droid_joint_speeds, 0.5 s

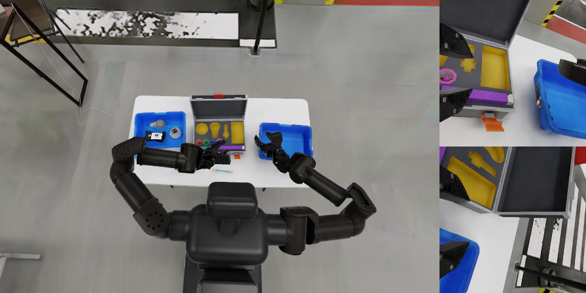R joints -26 -71 49 -127 -77 18 -31, 479 -186 190, 76 29 -57, 36 -93 0, 56. L joints -87 46 -109 -134 58 48 31, 413 19 168, 60 -44 -66, -79 -20 -58, 42. Camera 26 19 1330, 31 2 -95, 5 -100 0

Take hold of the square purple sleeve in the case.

[0.00, 0.00, 0.00, 0.00, 0.00, 0.00, 0.00, 0.47, -0.14, -0.13, 0.03, 0.53, 0.07, -0.27, -1.05, 0.59]
